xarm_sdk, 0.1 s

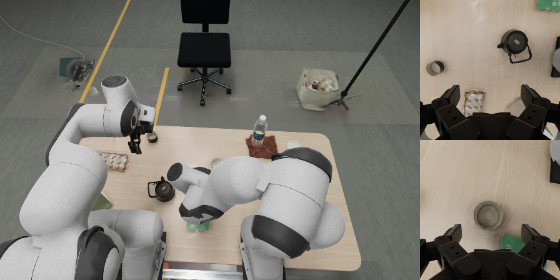R 184 -34 88, 4 -39 -92, -99 -14 2, 85. L 337 251 315, 0 0 -100, -100 0 0, 85. Camera -178 -17 1121, 55 -1 -84, 0 -100 1
right.set_servo_cartesian([184.2, -33.7, 88.1, 178.6, -23.1, -81.1])
right.set_gripper_position(848)
left.set_servo_cartesian([336.5, 251.2, 315.0, 179.9, 0.1, -90.0])
left.set_gripper_position(849)

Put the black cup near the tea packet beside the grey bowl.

right.set_servo_cartesian([190.5, -44.6, 79.8, 180.0, -24.4, -80.7])
right.set_gripper_position(850)
